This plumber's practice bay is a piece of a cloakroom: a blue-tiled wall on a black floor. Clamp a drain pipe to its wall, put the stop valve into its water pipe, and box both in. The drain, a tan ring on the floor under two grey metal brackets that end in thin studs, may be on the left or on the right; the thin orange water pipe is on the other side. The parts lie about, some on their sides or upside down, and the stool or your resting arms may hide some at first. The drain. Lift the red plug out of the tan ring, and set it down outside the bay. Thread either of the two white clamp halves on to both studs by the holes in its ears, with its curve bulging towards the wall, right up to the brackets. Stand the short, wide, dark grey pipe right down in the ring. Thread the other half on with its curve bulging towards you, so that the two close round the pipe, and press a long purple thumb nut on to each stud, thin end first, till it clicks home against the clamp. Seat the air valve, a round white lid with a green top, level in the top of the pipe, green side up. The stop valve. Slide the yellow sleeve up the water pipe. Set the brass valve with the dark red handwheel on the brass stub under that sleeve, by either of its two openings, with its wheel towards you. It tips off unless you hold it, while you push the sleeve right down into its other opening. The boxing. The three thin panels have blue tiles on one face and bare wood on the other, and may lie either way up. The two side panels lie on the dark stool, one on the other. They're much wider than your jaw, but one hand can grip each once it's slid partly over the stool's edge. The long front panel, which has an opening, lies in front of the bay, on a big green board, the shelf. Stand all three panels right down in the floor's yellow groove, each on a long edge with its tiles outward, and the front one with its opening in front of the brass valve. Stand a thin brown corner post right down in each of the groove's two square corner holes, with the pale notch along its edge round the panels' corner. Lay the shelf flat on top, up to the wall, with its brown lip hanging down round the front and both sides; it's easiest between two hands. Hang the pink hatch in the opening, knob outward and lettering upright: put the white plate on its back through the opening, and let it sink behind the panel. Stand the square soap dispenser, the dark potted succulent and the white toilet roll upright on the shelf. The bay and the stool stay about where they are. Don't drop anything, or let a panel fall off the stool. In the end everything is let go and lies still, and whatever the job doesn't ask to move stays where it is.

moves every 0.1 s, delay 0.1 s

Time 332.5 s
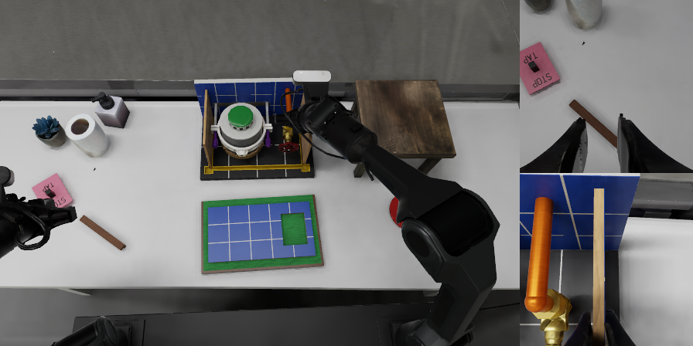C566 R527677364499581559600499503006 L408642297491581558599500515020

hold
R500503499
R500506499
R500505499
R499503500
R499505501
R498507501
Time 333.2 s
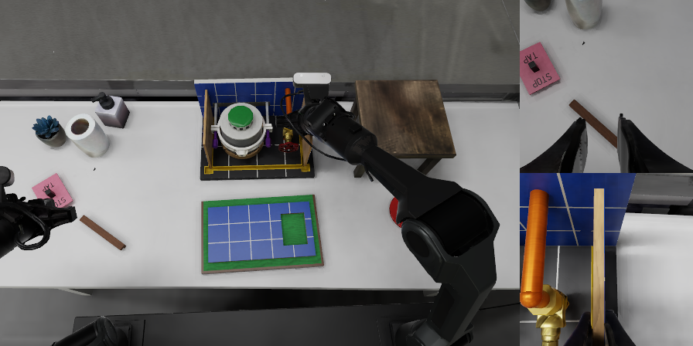C566 R527678364499581558600499503006 L408642297491581558599500515020

R499509502
R500510504499500501495
R500509505498500501495
R499509506497500501495
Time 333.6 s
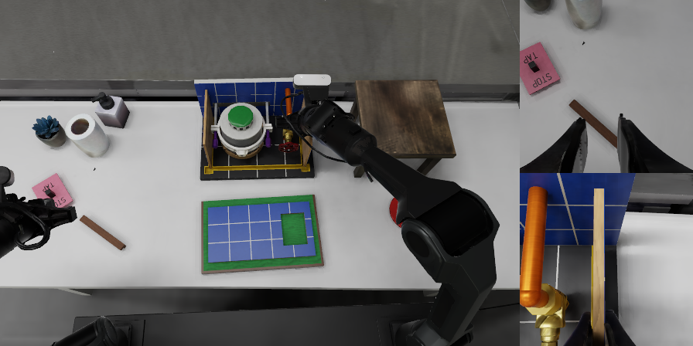C566 R527679363499581559600499503006 L408642297491581558599500515020

R499508507496500500495
R500507507496500500495
R500507506496500500495
R501507506496500501495
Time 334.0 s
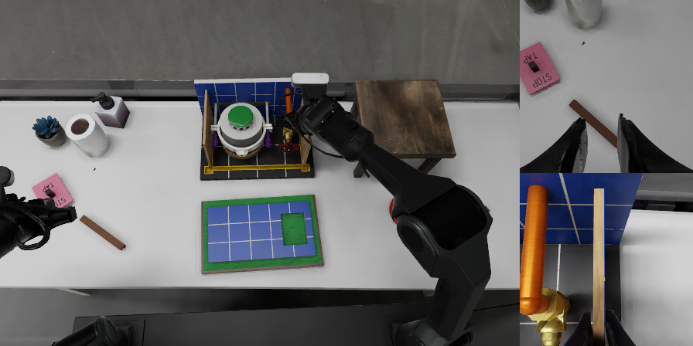C566 R526680365499583556600499503006 L408642297491581558599500515020

R501507507496500501495
R501508508496501500495
R500509507496501500495
R501509505497500500495
